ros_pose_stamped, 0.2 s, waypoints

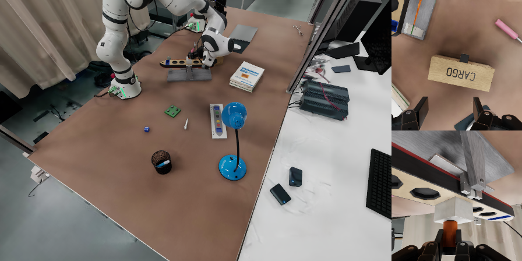R 288 -182 177, -84 20 -50, -24 -97 1, 20. L 357 109 281, 0 0 -100, -77 64 0, 64. Camera 856 -1152 849, -28 52 -81, 88 47 -1
right_pose: {position: {x: 0.2884, y: -0.1821, z: 0.1766}, orientation: {x: -0.861, y: 0.106, z: 0.495, w: 0.055}}
right_gripper: {position: 0.0199}
left_pose: {position: {x: 0.3569, y: 0.1086, z: 0.2813}, orientation: {x: -0.427, y: 0.904, z: 0.002, w: 0.000}}
left_gripper: {position: 0.0639}

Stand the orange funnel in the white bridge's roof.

right_pose: {position: {x: 0.2879, y: -0.1829, z: 0.1728}, orientation: {x: -0.865, y: 0.109, z: 0.487, w: 0.057}}
right_gripper: {position: 0.0000}
left_pose: {position: {x: 0.3568, y: 0.1085, z: 0.2815}, orientation: {x: -0.427, y: 0.904, z: 0.002, w: 0.001}}
left_gripper: {position: 0.0634}
